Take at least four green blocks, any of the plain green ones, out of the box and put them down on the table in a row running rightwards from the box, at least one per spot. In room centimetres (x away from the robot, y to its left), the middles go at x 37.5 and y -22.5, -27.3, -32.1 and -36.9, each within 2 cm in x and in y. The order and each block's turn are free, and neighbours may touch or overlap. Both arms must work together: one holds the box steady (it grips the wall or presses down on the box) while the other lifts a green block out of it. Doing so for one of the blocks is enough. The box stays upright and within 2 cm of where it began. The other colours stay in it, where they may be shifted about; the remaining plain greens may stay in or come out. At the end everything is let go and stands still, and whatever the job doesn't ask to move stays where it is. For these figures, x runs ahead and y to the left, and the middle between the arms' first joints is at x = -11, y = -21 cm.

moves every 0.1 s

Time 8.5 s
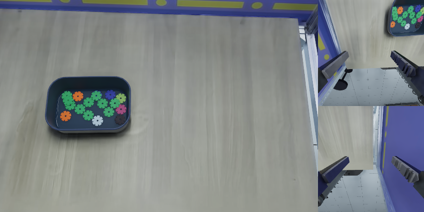C567 R607678316502600503600499496078e577560278 L391696331504600499600496496078e349652291

R496507503499495499460
R494514505498491497460
R490519506498488496460 Le489485501
R488522507498486496460e501510511 Le485480501
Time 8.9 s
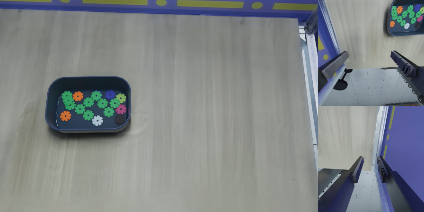C567 R604684319504600502599496510014e575564281 L392697331504600499600496495078e347649291

R484525508498485496474e503511513
R480527508498484497500
R475529508499482498500 Le488482501
R470531509499481498500 Le486478501
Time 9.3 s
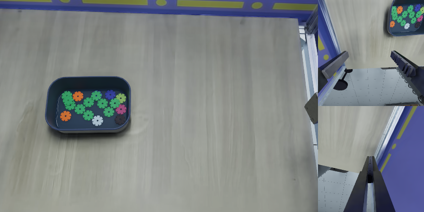C567 R594696324507600501594493535000e574570286 L391697331504600499600496495078e345646292

R465532509500482500500
R460534507500481501500e498521515
R456534505501481502500e499521514 L504502501
R451534505502480503500 L508504503e498488505
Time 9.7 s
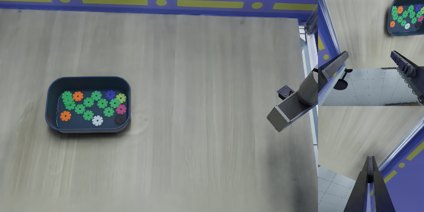C567 R575710328504600505580494560000e572580292 L392697331504600499600496495078e345644292

R445533502503482505500 L513507506501501500500e503492507
R439532500503482506500 L517510509501502500500
R436529499504484507500 L524513511502503500500
R435526497504485509500e497528510 L528515513503503500500
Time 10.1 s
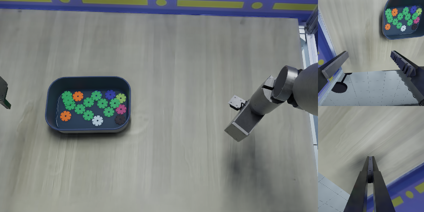C567 R548723330491599511563497578000e567591296 L401702335504600501600496492078e351646296

R432522495504487510500e500528510 L531517515503504500500
R432518494505488510500 L531517515503504500500
R434515493506490511500 L532517515503505500500e531520507
R434512493506492512500 L533517516504505500500e535523505
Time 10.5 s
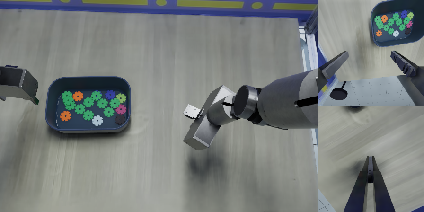C567 R519729330473595517549499587000e567603299 L415709341504600506599497486078e363652300

R438507494505494511500 L533518515504505500500
R442504494505496511500 L533517515504506500500
R445502495505498511500 L533517516504506500500
R452501497505500510500 L532517516504505500500e534514501
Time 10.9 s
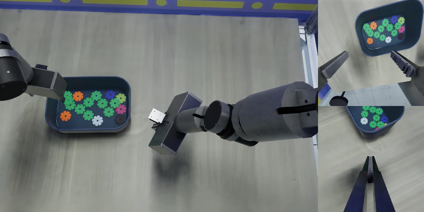C567 R494731330457587524546499589000e566616300 L429716347505599511598498478078e376657301

R457500500505501509500 L531516516504504500500e536515498
R463500499504502508500 L530516515504504500500
R469500500503503507500 L527514515503504500500
R472500501503503507500 L524512514503504500500
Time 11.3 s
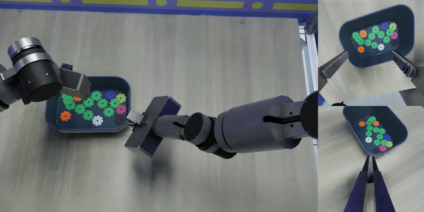C567 R479730332448580531550499587000e564627299 L442723351505599514596498474078e390661301

R478501501502504506500 L519509512503503500500e524504498
R482502501502504505500 L516508510e523505497
R486503500502504504500 L512507507
R489505499501504503500 L509503508
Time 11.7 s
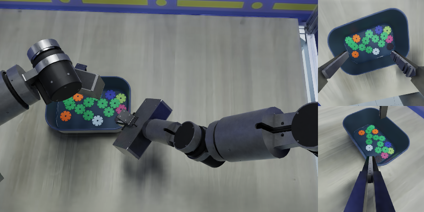C567 R472731334445575537556499583000e564635297 L449727353505599514596499472078e398663300

R494503498 L504501506
R497500497e503506500 L501499505
R498500498e503505500 L499499504
R499501497 L499499504
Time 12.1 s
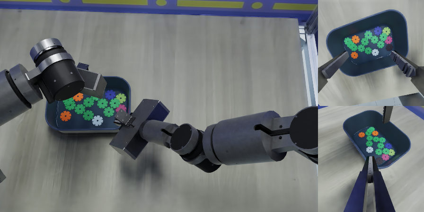C567 R471731334445574538557500582000e564637296 L449727354506599515596499472078e399662300

R499500497 L498500504
R498500498 L498500504
L499499502
L500499502
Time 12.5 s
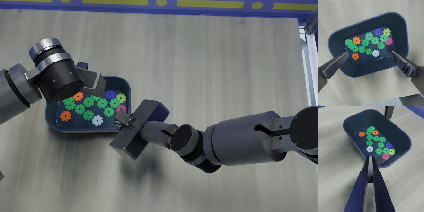C567 R471731333445574538557500582000e564638296 L449727355506599516596499471078e398662300

hold
hold
hold
R500503500 L499512497500492500466
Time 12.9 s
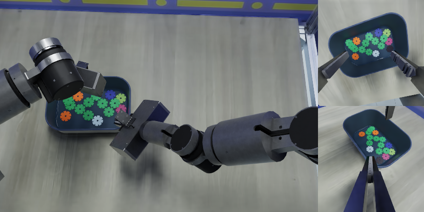C567 R471732333445574538557500582000e564638296 L449727355505599516597499474068e399662300

R500506501 L497523495500484500466
R499510501 L496532493499473501486
R499512500 L496537491499463500500
R499511499 L496539490500463500500
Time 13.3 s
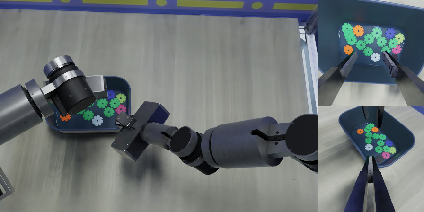C567 R471736334445574539557499582000e563642294 L447741352497599516598499519046e404667295

R499510500 L496540490499464500500
R499507499 L497532492499478500500
R500505499 L498524494500492501500
R500502500 L499512498
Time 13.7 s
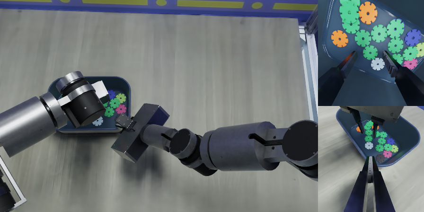C567 R471739334445574538557499582000e562645292 L445754349492599514589500546045e409669291

L500503500e497498503
Re503504500 Le496498503
Re503504500
hold
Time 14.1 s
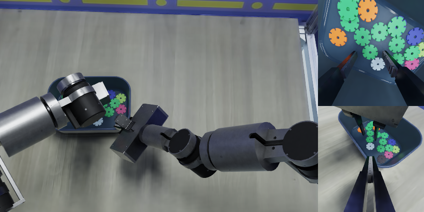C567 R470738333445574538557500582000e563646292 L446754349493599514589500546045e409669292

hold
hold
hold
R500501500 L500503500
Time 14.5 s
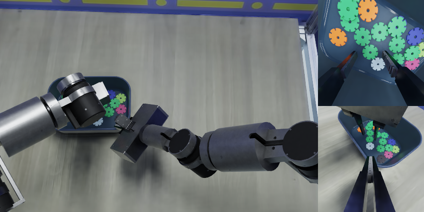C567 R470738333445574538556500583000e563646292 L446755349493599514589500547045e409669292

R500502500 L500507501
R500502500 L500505501
R500502500 L501502500
hold
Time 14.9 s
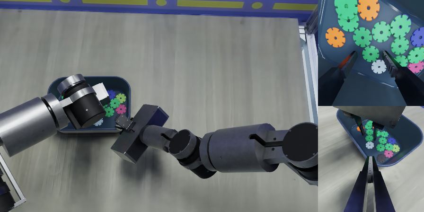C567 R471739333445574538557500582000e563646292 L445757349492599514588500547045e409669292

R500502500
R500502500
R500502500
hold
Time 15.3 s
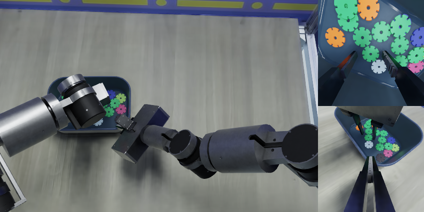C567 R471740334445574538557499582000e563647292 L445757349492599514588500547045e409669292

R500501500
hold
Re503505499
Re503505499
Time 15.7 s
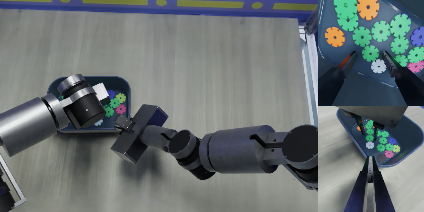C567 R470740334445574538556500583000e563648291 L445757349492599514588500547045e409669292

hold
hold
hold
hold
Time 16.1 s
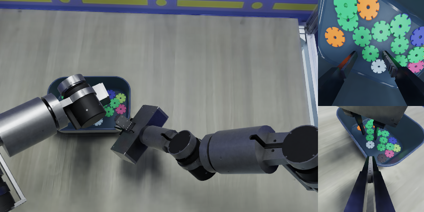C567 R470740333445574538556500583000e563648291 L445757349492599514588500547045e409669292

hold
hold
R500501500 L500500500499500499500
R500502500 L501501500
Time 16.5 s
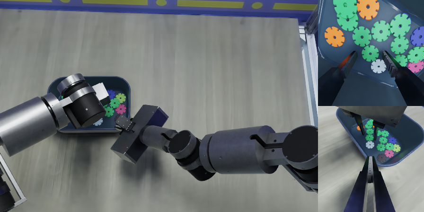C567 R470740334445574538556500583000e563649291 L445757349493599513588500547045e409669292

L501502500
L500503500
L500503500
L500502500
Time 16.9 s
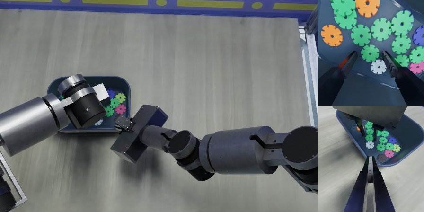C567 R470740334445574538557500582000e563649291 L446758349493599513588500547045e410668292

L500502500
L501502500
hold
hold
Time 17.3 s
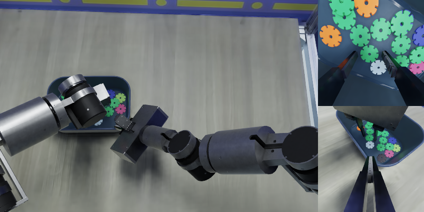C567 R470740334445574538557500582000e563649291 L446758349493599513589500546044e410668292

hold
hold
L500501500500500500482
L500501500500500500482
L500500500500500500494
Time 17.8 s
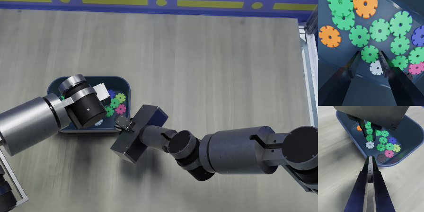C567 R470740334445574538557500582000e563649291 L446758350493599514589500546032e410668292

L500500500500500500495
L500500500500500500495
L500500500500500500495
L500500500500500500505
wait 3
L500492500
L500484500
L499471500
L499460500
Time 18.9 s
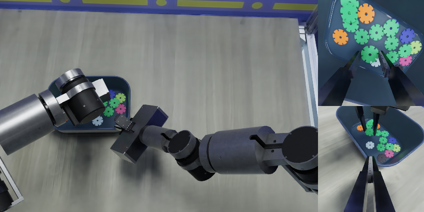C567 R470740334445574538557500582000e563649291 L446748349493599514589500546032e408668293

L499460500
L499462500
L499469500e492492509
L499477500e493492508
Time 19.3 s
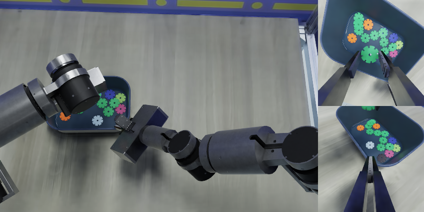C567 R470740334445574538557500582000e563649291 L446734349493599514589500546032e405666295

L499488501
L500497501
hold
hold
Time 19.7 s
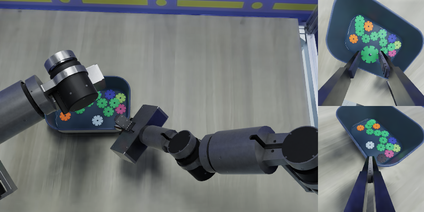C567 R470740334445574538557500582000e564648291 L446732350493599514589500546032e404666296

hold
R500493500500499500540 L510500495500505496500
R500485500500499500540 L521499490500510493500
R505477500501500501540 L533500484500520487500
R508473498501499502522 L542499481500530481500
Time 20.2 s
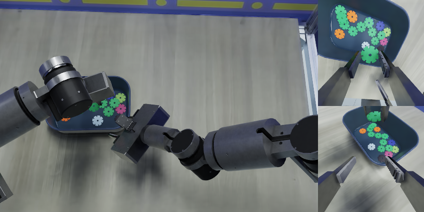C567 R471734332444574537555501583056e568644295 L457731345512598513596485524031e401669294

R521484495502498502509 L541500480499532480500
R532494490 L539499481499532479500
R535500490501499501500 L539498481499531479500
R533502491501499502500 L541498481499531479500
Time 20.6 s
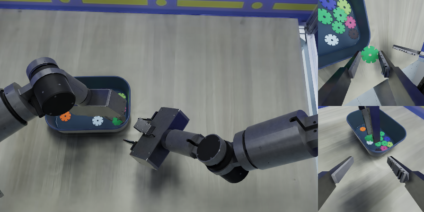C567 R484731327441572537553500585061e582643301 L474731335544590496587456476031e396670293

R525503493 L542498479499526482500
R517502495 L543497479499520485500
R508500497 L532499483500511492500
R502500500 L522499488
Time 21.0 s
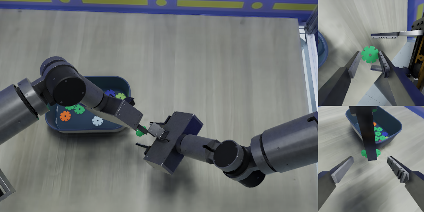C567 R490732325441571537553500585061e589645301 L489730327557581483570442458031e402669294

L511500494
L503500498e498497503
Le497497504
hold
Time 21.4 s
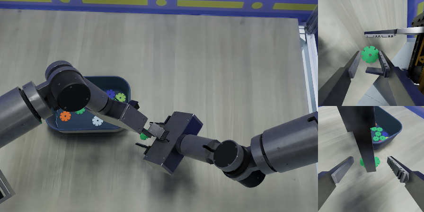C567 R490732325441571537553500585061e589645301 L491730325557581483570442457031e402669294

hold
hold
R499499499501499500463
R498498499501500500463
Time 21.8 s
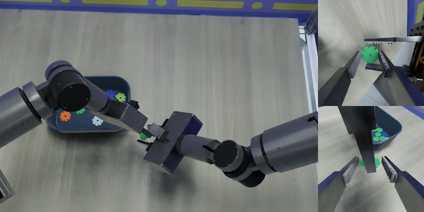C567 R490731326441571538553500585036e589645301 L491730326557581483569442457031e402669294

R499499500500500500484
R500499500500500500493
R500500500500500500493
R500500500500500500494
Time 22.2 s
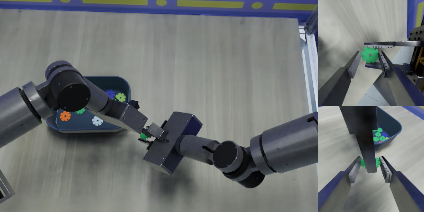C567 R490731325441571538553499585031e589645301 L491730326557581483569442457031e402669294

R500500500500500500504 L500500500500500500514
R500500500500500500490 L500500500500500500509
R500500500500500500504
hold
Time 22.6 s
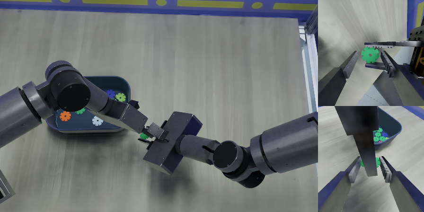C567 R490731325441571538553499585031e589645301 L491730326557581483570442457041e402668294

hold
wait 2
L494493502
L488487504
R509500503 L475492512501499503500
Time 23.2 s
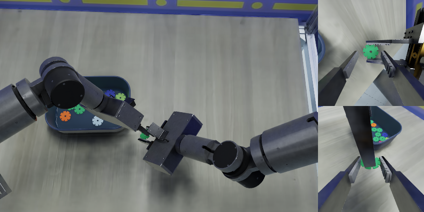C567 R490731326441571538553500584031e590645301 L487727327556581483570443457041e399668295

R518500505500501500500 L464499518503499505500
R532504515500511500500 L455507525506498509500
R542508523500519500500 L449514529508497513500
R546510529500527500500 L448516530510497516500
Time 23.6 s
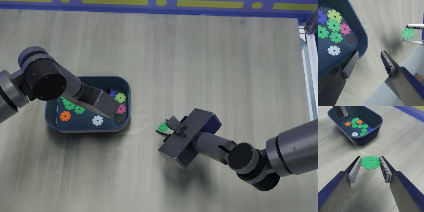C567 R505733333450571549570500572031e597648301 L468731339543590494579459455041e391666297

R548511533500533500500 L448516530511498517500
R549512532500535500500 L447516530511498517500
R550513532500535499500e492511494 L446516530510497516500e493504496
R548515531500528499500e494504497 L450520528509497514500e498507494
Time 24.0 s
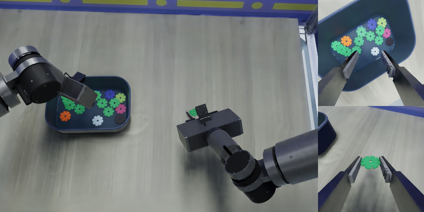C567 R526738346480571568596500529031e598654297 L445738353521597511588487454041e387665298

R546515531500522500500 L453526525508498513500
R535523523500512500500 L466529519505499508500
R522530514 L477531513503499504500
R510525506 L487526507
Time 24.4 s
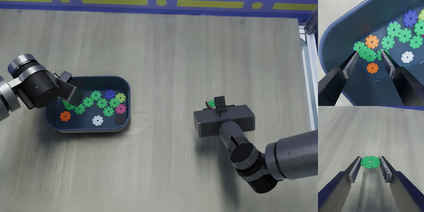C567 R540748355491570570599499513031e599658295 L432750361510598518589499455041e387666296

R504520502e492505496 L494520503e509506496
R501510500e493500499 L497510501e507505496
L500502499
hold
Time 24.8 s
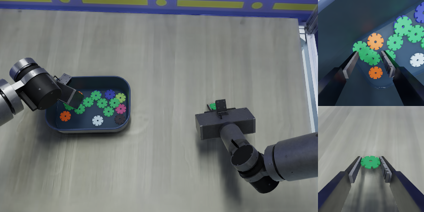C567 R541752354491571570599499514031e597659294 L431754361510598519589500455041e389668295

hold
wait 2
R500503500 L497502500
R500506500 L495503500
R500507499 L497504499
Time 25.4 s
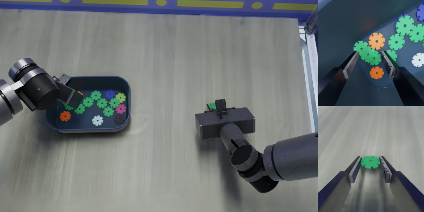C567 R541753355491570570599499513031e597659294 L431755361510598519589500454041e388668295

R499506499 L499504500
R499504500
R500502500
hold
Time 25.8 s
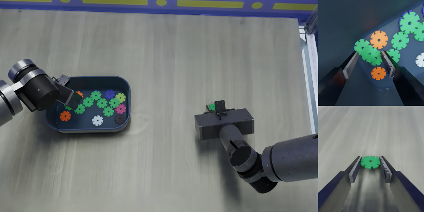C567 R541755355491570570599499514031e596660293 L430756361510598519589500455041e388668295

hold
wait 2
R500500500500500500522 L501501500
R500500500500500500523 L501502500
R500500500500500500508 L500502500
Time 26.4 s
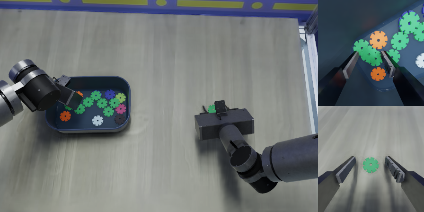C567 R541755355491570570599499514054e596660293 L430756361510598519589500455041e389668295

L500502500
L500503500
L500503500
hold
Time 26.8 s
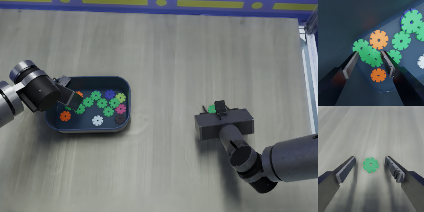C567 R541755355491570570599499514054e596660293 L430757361510598518589500455041e389668295

hold
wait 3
L500501500
hold
hold
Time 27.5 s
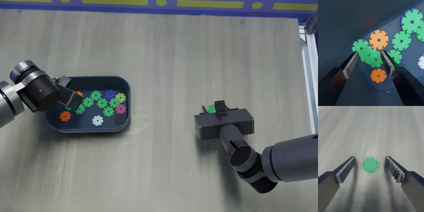C567 R541755355491570570599499514054e596660293 L430757361510598519589500455041e389668295

hold
hold
L500500500500500500485
L500500500500500500485
L500500500499500500494
